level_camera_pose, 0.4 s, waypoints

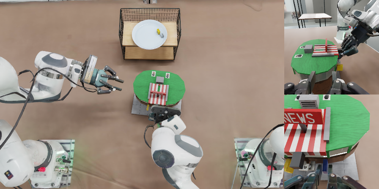R 76 937 231, 11 77 63, 99 -1 -15, 14. L -126 841 332, 91 37 -18, -20 1 -98, 31. Camera 1065, -3 95 32, 100 3 0
R519734308511577563599499485014 L469710333591537482480501402031

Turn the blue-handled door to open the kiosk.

R519734308511576564599498485014
